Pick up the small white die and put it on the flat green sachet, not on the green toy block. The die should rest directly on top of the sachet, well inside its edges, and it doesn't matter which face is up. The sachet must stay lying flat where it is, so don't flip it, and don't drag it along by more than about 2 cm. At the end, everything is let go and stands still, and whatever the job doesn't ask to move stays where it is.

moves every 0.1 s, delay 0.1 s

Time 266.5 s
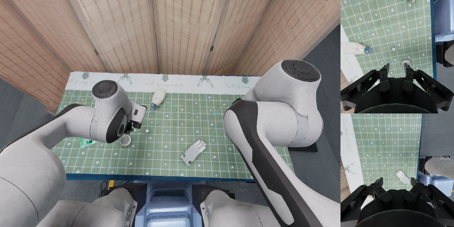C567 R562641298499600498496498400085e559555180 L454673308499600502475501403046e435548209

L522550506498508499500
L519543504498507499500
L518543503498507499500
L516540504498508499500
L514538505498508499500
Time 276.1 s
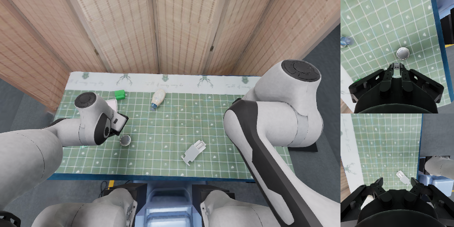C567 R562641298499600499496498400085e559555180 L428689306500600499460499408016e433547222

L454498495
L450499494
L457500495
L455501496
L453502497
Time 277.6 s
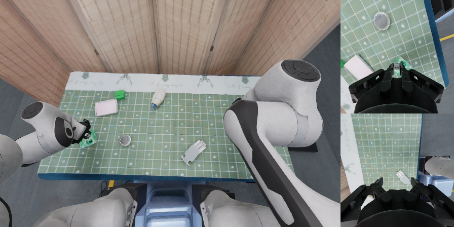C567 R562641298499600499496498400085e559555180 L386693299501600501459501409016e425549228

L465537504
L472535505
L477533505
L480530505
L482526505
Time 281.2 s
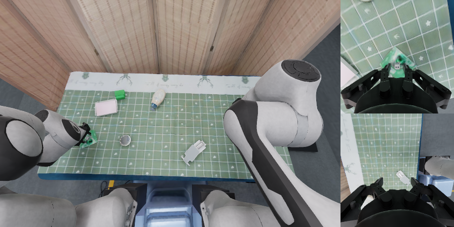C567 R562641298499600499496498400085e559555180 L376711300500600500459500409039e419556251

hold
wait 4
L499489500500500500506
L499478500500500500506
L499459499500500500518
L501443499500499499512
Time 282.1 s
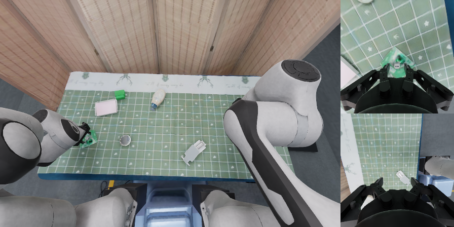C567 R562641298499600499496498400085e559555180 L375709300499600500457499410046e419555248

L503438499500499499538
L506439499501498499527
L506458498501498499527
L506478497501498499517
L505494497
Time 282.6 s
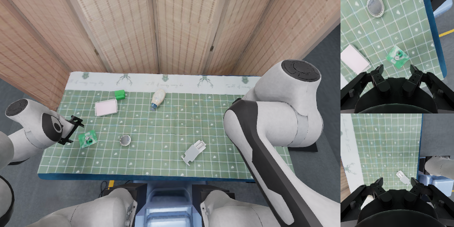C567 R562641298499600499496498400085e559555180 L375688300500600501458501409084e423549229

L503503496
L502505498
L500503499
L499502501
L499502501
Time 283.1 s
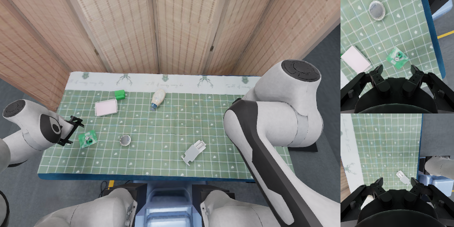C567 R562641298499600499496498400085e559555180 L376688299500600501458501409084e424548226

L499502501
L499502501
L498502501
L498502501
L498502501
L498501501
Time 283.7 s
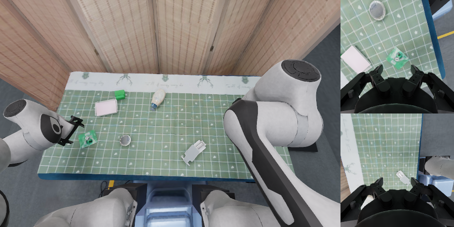C567 R562641298499600499496498400085e559555180 L376689299500600500459500409084e424548227

L498500502
L498500502
L499499502
L499500501
hold
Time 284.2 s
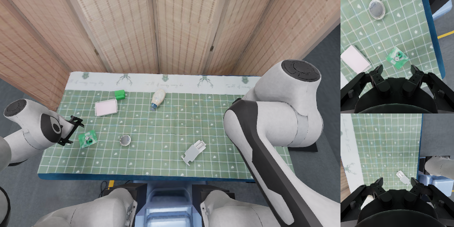C567 R562641298499600499496498400085e559555180 L375689299500600500459500409084e424548227

hold
hold
hold
hold
hold
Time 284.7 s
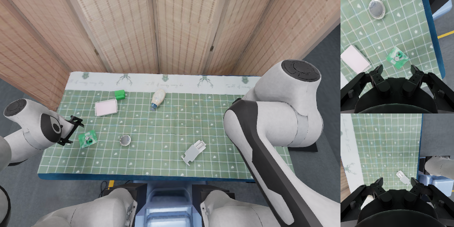C567 R562641298499600499496498400085e559555180 L375689300500600500459500409084e424549228

hold
hold
hold
hold
hold
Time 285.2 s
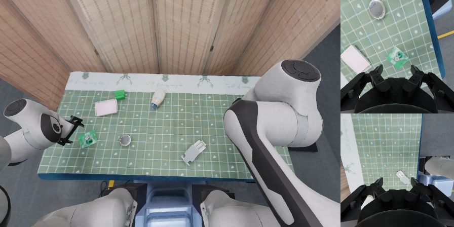C567 R562641298499600499496498400085e559555180 L375689300500600500459500409084e424549228

hold
hold
hold
hold
hold
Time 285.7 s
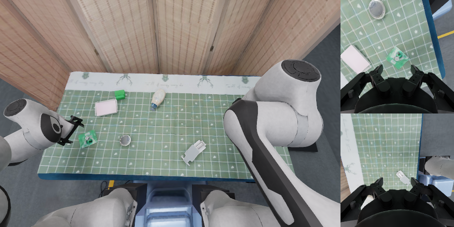C567 R562641298499600499496498400085e559555180 L375689300500600500459500409084e424549228

done
